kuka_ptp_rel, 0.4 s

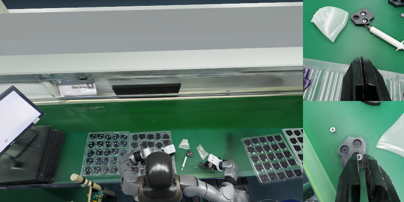R joints 22 -65 -17 21 26 -16 77, 146 -319 30, 30 56 -77, 87 -50 -2, 6. L joints -55 23 -55 -17 -48 57 -4, 214 -118 49, 13 -77 -63, -98 -18 1, 0. Camera -128 38 1177, 56 -1 -83, -3 -100 -1

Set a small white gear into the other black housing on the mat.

R: PTP_REL {A1 -2.32, A2 1.03, A3 2.36, A4 2.54, A5 -1.19, A6 -1.71, A7 -0.51}
R: GRIP(1.1)
